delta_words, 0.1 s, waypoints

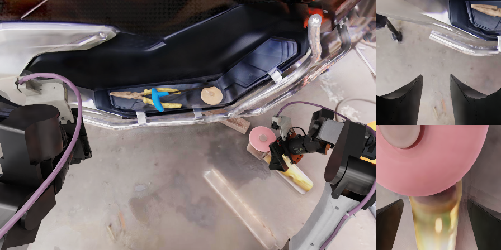R 316 860 328, -50 84 20, 70 26 66, 86. L -241 492 239, -19 54 82, 98 6 19, 36. Camera 899, 0 88 48, 100 0 0

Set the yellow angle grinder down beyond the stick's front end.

R right 0 tipaway 0 close 67 L right 1 tipaway 1 open 1
